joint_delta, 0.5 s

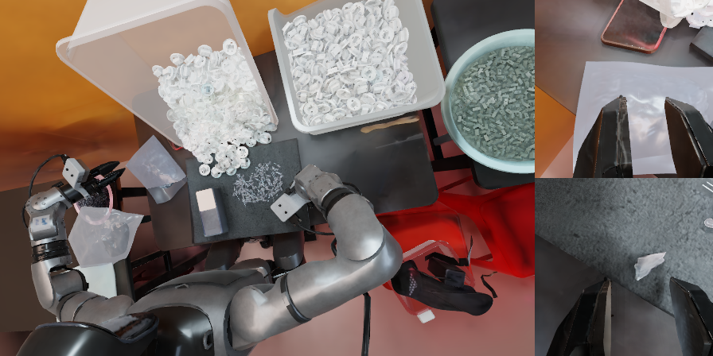R joints -83 -85 117 -15 9 -10 36, 170 -209 24, -10 22 -97, 86 51 3, 33. L joints -38 76 -26 23 -40 16 -62, 331 244 115, 44 -62 -65, -81 -59 1, 20. Camera 181 -269 696, 7 20 -98, -20 -96 -21

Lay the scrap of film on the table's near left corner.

R456551508428326537554501 L500500500500500500500499
